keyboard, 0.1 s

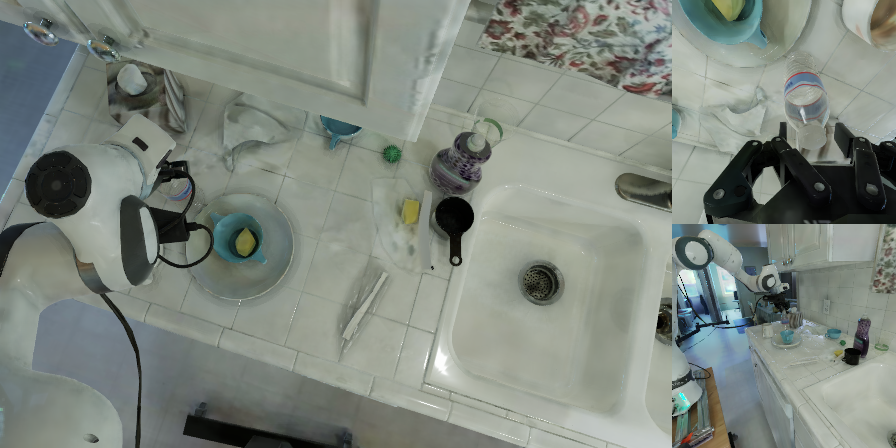R -303 794 276, -4 93 37, -99 0 -11, 58. Camera 1191, 0 97 22, 100 0 0

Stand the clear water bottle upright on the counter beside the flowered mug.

-
